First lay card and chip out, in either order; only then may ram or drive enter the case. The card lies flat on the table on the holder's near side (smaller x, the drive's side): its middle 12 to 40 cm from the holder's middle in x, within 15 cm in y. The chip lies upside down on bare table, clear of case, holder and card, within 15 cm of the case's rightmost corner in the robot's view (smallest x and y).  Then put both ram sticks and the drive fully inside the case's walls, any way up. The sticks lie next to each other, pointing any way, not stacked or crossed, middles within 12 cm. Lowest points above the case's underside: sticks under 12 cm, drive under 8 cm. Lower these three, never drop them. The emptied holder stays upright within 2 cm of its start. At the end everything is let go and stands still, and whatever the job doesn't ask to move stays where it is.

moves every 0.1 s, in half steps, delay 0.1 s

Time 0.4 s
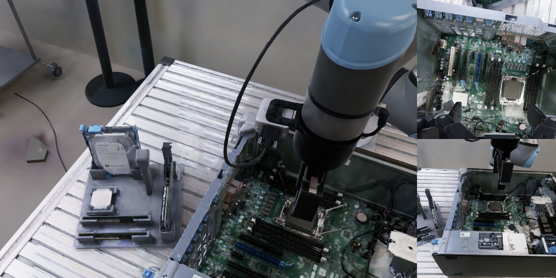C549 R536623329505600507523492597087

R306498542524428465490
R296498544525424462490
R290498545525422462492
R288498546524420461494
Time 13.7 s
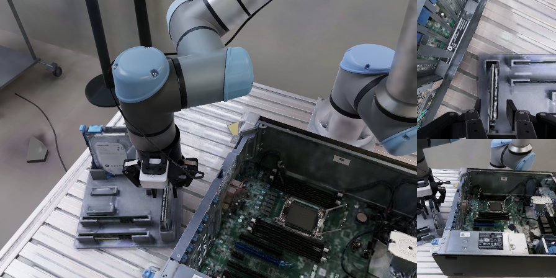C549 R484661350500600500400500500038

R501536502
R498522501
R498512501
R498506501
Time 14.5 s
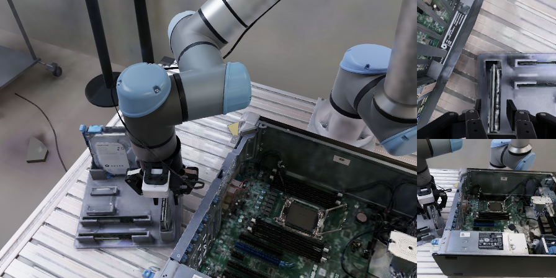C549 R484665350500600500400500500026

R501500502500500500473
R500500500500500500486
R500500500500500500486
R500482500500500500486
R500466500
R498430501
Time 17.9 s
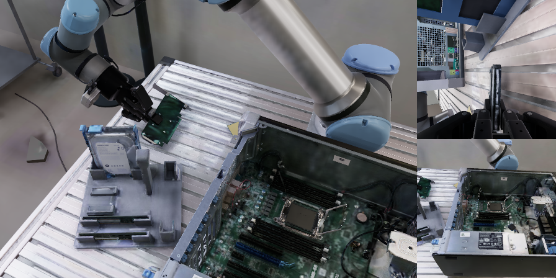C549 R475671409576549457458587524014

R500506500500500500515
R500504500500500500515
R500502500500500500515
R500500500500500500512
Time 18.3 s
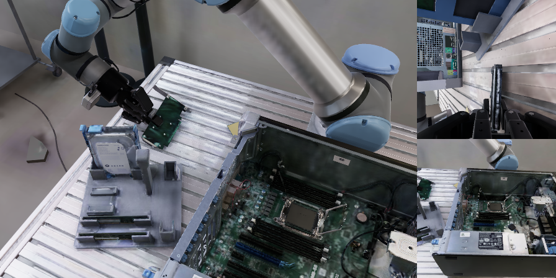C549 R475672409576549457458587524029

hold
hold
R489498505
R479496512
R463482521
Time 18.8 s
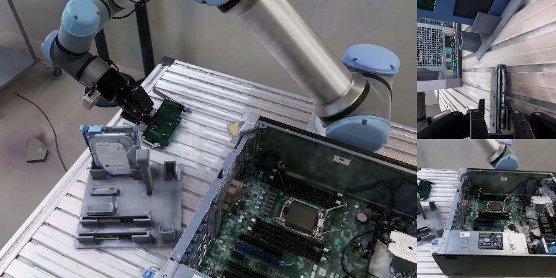C549 R475672409576549457458587524029

R450468529
R450424525506506504500
R455382518511512506500
R472346497528528518500
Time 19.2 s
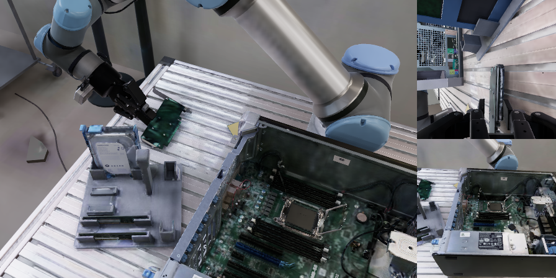C549 R470667412576549457458587525029

R486320478543544527500
R495310456558558535500
R503310439567566540500
R498326409570570543500
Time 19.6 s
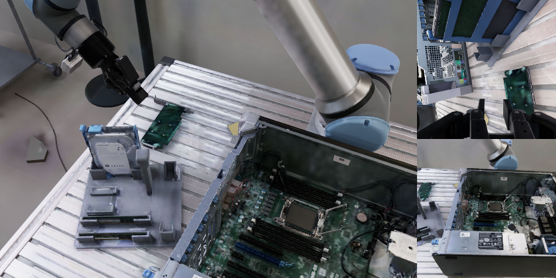C549 R468646410561565456455575549029

R490344381570570543500
R479380352565566541500
R469410330559560537500
R461444313550552532500
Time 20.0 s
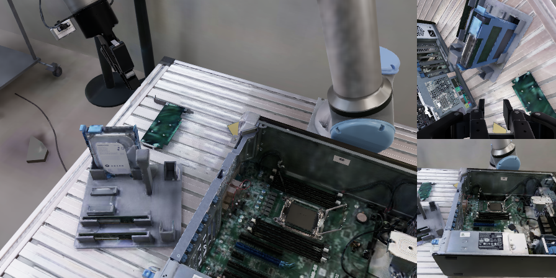C549 R465628393534588466464545581029

R455466305545546530500
R453482300539542528500
R451490296538540527500
R451502296538538525496
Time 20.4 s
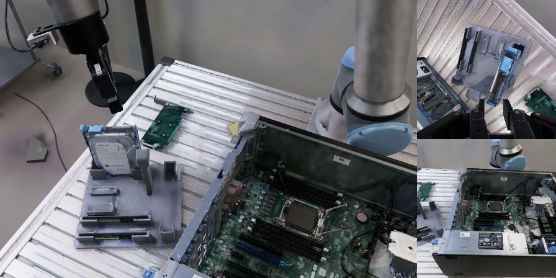C549 R460625369518596478476526594029

R451512296537538523500
R455546309535536524495
R458576321532534523490
R472616361526528519500
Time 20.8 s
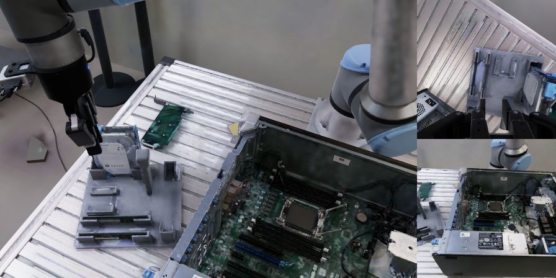C549 R455628349508599490487511599025

R482648396522522514500
R494656433516516510500
R501656458512512508504
R504626474507508506505
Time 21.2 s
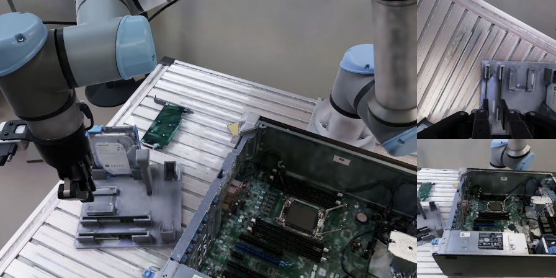C549 R452645337502600498496502600018

R504598485506506504505
R503564492503504503505
R502538495
R501520497
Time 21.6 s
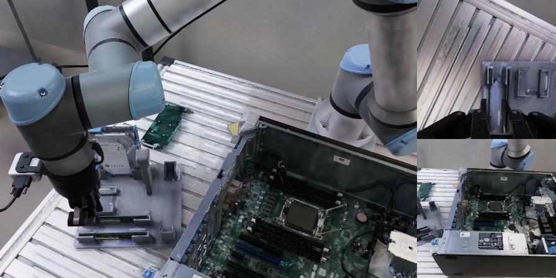C549 R453657335500600500498500600024

R501510497
R501504497
hold
hold
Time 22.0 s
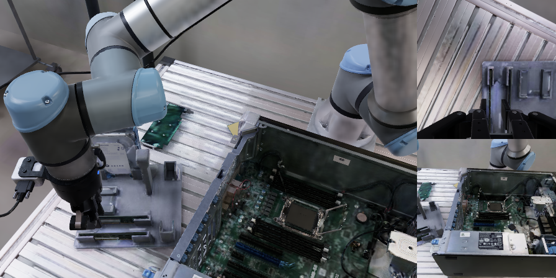C549 R453658335500600500498500600024

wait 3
R501512502
R500526500
R502556499
R502582499
R502588499
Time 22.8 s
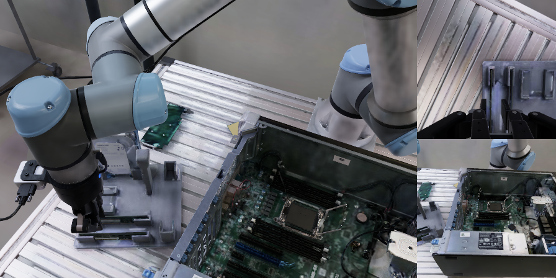C549 R453662335500600500498500600024

R502588499
R502572499
R502558499
R502538499
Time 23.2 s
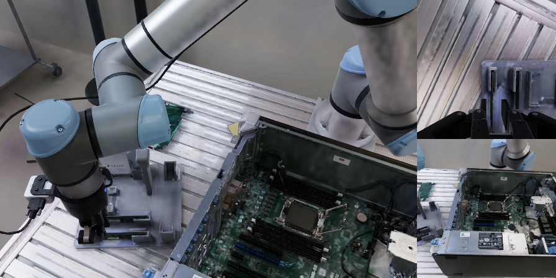C549 R453671335500600500498500600024

R502522499
R500512500
R500506500
R500504500500500500476
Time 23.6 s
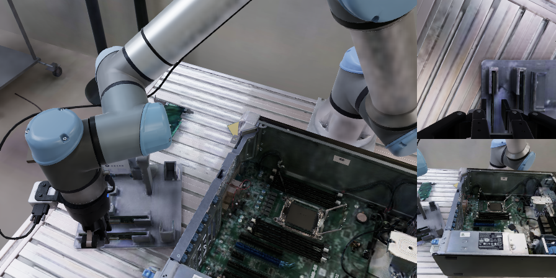C549 R453674335500600500498500600024

R500502500500500500476
R500502500500500500476
hold
R500500500500500500488
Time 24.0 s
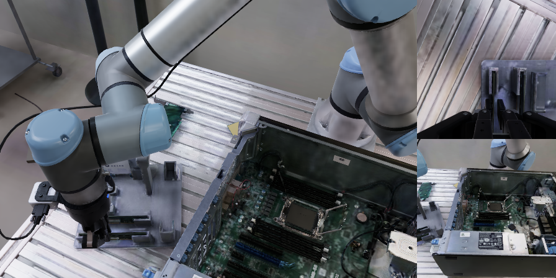C549 R453674335500600500498500600003

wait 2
R500486500
R500472500
R500452500
R498432501
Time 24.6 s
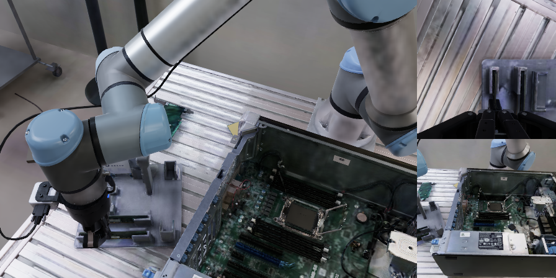C549 R454672335500600501498499600003

R500396500
R502366499
R506332499
R509308500
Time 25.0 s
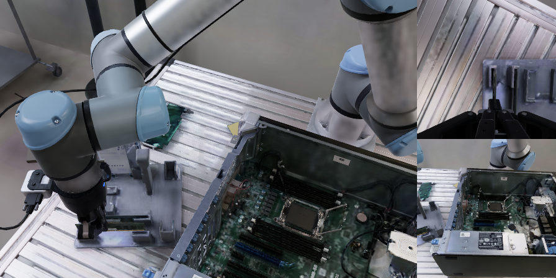C549 R454658335500600501498499600003

R526298499501496502497
R541292499501492502497
R581314499506480504497
R616336498510470507497
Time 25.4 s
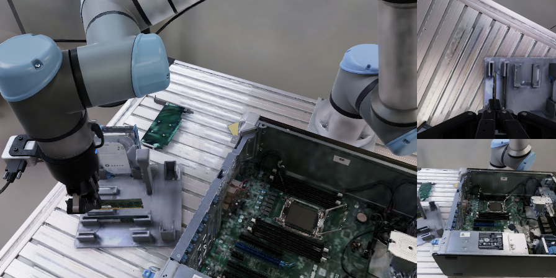C549 R457637335500600501496499600003

R652380497513460509497
R678418496517452512497
R696454497519448513497
R705476497519444513497
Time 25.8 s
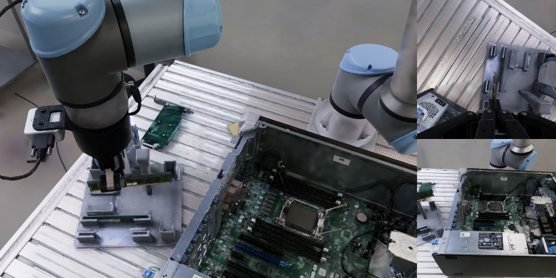C549 R475624334496600506480493598003

R709488495519442513497
R711496496519442513497
R711498496521442512497
R711500496522442514497
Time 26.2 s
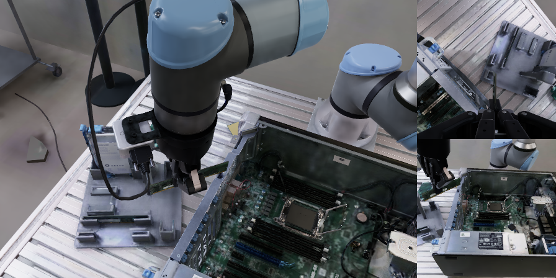C549 R501622333488598513458483589003

R711502496522440514497
R711504496520440515497
R705526497520438515497
R696550497522438514497
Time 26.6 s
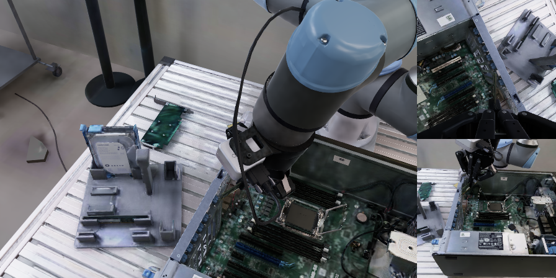C549 R526623332479596517439473574003

R659596498520440515497
R627634499519444513497
R586664501517450512497
R558684502516454510497
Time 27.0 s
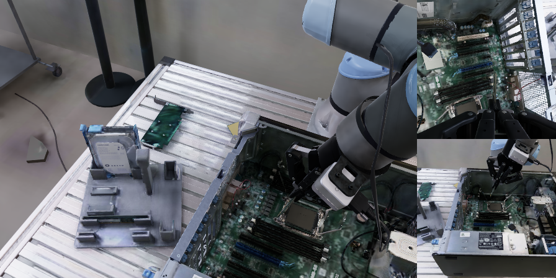C549 R545635331469593519425464555003

R537676503512464508497
R523664503510472507497
R513636505506482504497
R508614503503490503497
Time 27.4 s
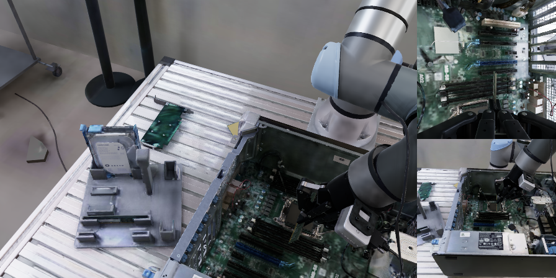C549 R549658332463591518419458541003

R503586503503494501497
R503562501
R501540502
R500524500
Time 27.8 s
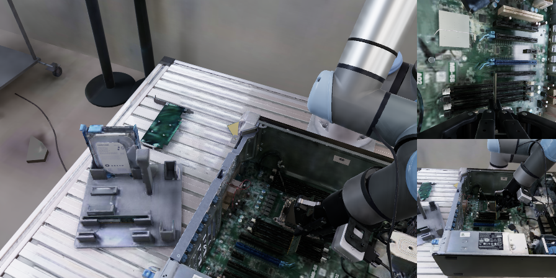C549 R549666332462591518418458539003

R500512500
R500504500
R500502500500500500514
R500500500500500500513
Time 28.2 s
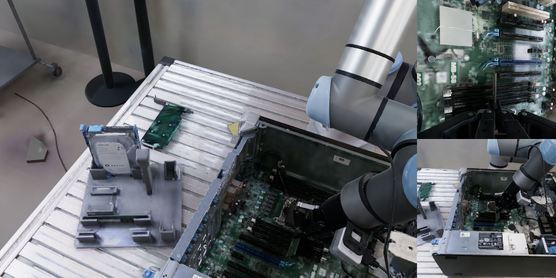C549 R549668332462591519418458539003

R500500500500500500513
R500500500500500500513
R500500500500500500505
hold
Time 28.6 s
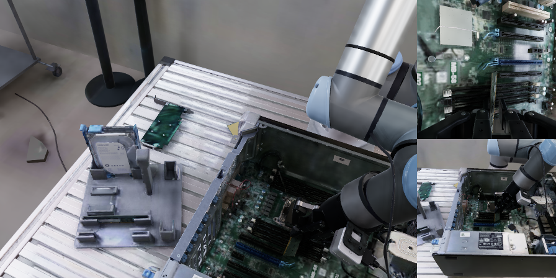C549 R549668332462591519418458539016

hold
R505490498
R513480494
R518454492497506499500
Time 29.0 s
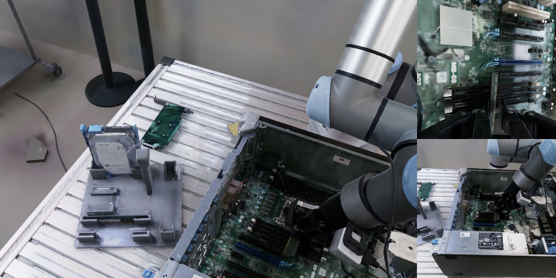C549 R550668332462591519418458539016

R521428488495510498500
R516386491491526495500
R510352493485538491500
R501322497482550489500
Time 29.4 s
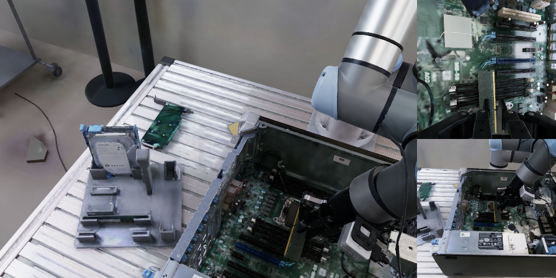C549 R552656331466592519421461547016

R494304501479558488500
R464306508476564487500
R435314512476568485500
R390352519476566485500
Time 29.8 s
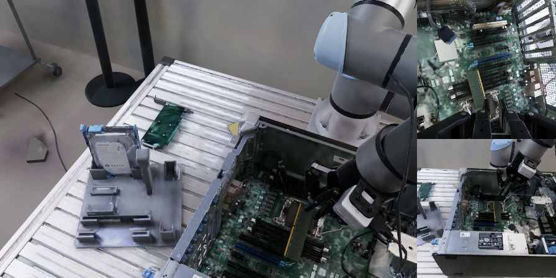C549 R550636331474595518432469566016

R355390524478564486500
R326430528479558488500
R310460531482552489500
R299480532482548490500
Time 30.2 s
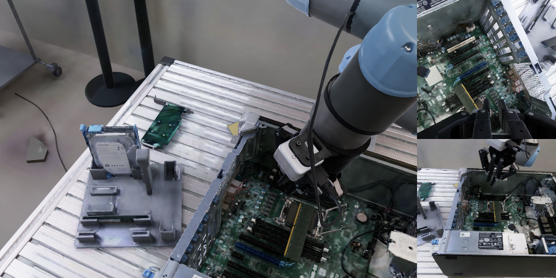C549 R532624333484598515450479584016

R294492534482544490500
R291498533482544490505
R289500534484544490505
R289502534484544490506
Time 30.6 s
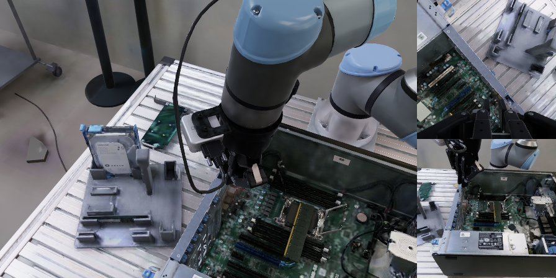C549 R508623337491599511466487593016

R288502532485542491506
R291510533485542491500
R293520532485542491500
R309554530485538491500
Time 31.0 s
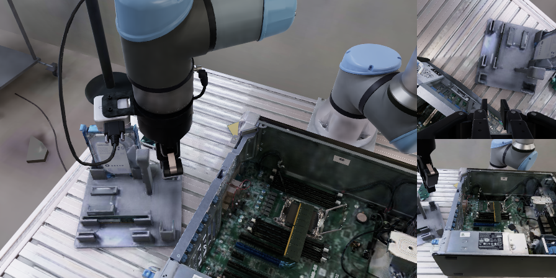C549 R480624341497600505485495599022

R328588528488534492500
R369628520491526495500
R404658515494518496500
R438660508495510498500
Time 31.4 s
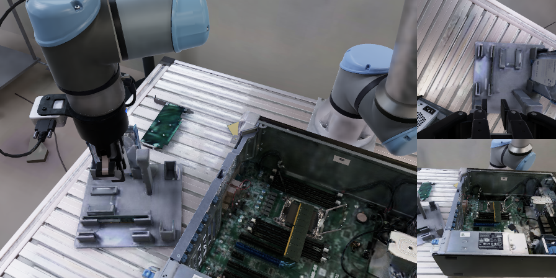C549 R463637343500600501496499600022

R463658506497506499500
R479626503
R488598503
R495564502
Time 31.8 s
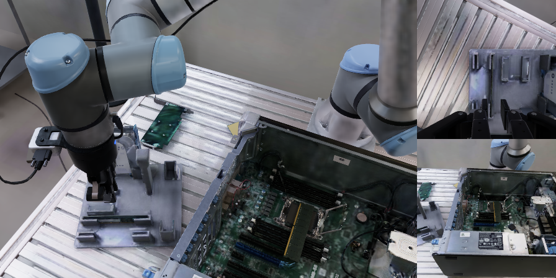C549 R459654344500600500498500600022

R496538502
R498520501
R498510501
R498504501
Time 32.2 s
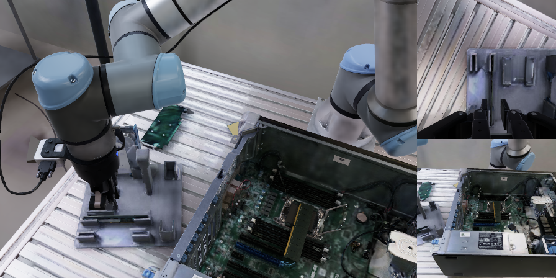C549 R459657344500600500498500600022

hold
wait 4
R500512500
R502526499
R502556499
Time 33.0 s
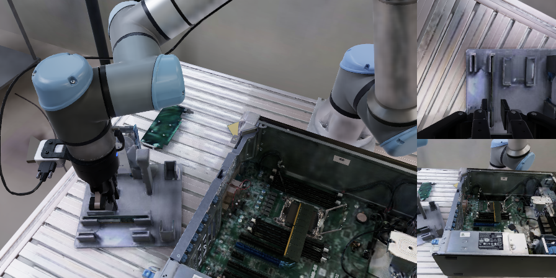C549 R459658344500600500498500600022

R504580498
R504588498
R504588498
R504572498
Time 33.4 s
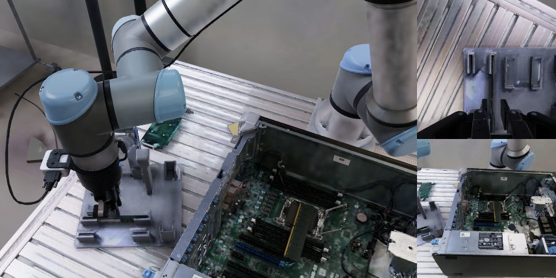C549 R459668344500600500498500600022

R504556498
R504538498
R504522498
R502512499
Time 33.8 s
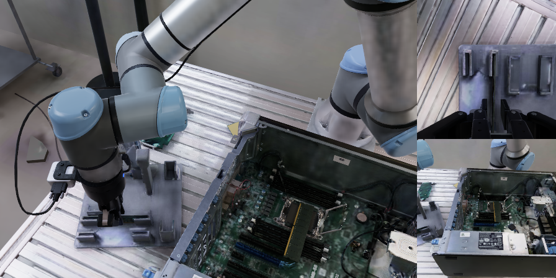C549 R459673344500600500499500600022

R502506499
R502504499500498500478
R502502499500498500478
R502502499500498500478
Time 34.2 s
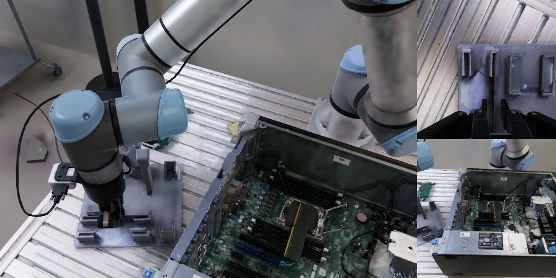C549 R459674344500600500498500600016

hold
R502502499500498500489
hold
hold
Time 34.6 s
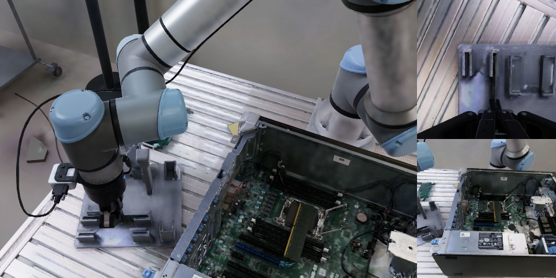C549 R459674344500600500498500600003

R503488501
R503474501
R503452501
R502432499
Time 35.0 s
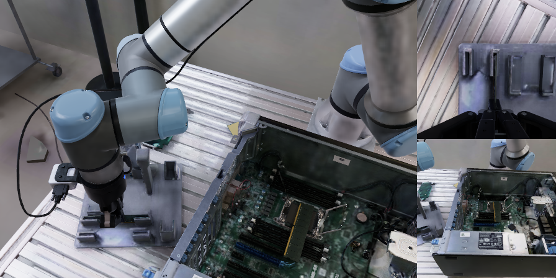C549 R460673344500600500497500600003

R502394499
R504362498
R506330499
R511306500
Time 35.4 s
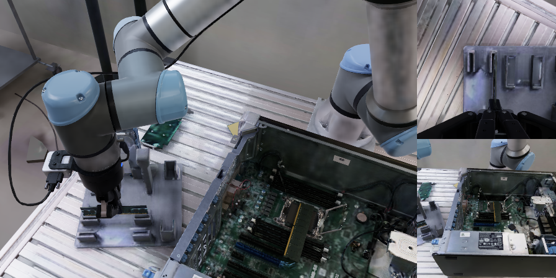C549 R460657344500600500497500600003

R528296498503494501497
R547294496505488502497
R587318493510474507497
R623342490516460510497
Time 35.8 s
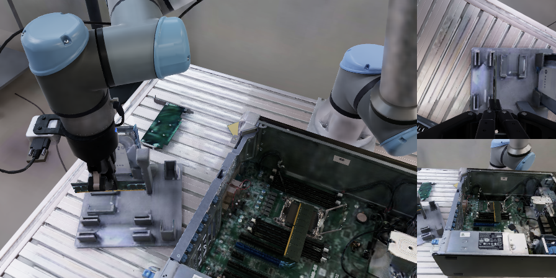C549 R465634343499600502492498600003

R659386487519446513497
R685426486523436516497
R702458485525430517497
R709478486525426517497
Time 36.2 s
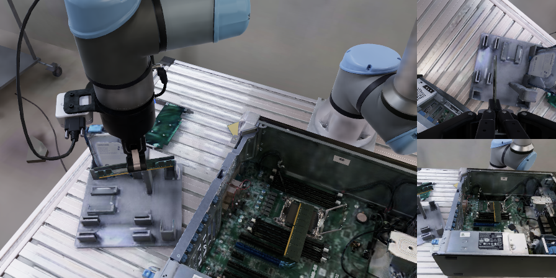C549 R482623342493599508472490596003

R713490485528424518497
R713496485528424518497
R708518485528422518497
R705536486529420520497
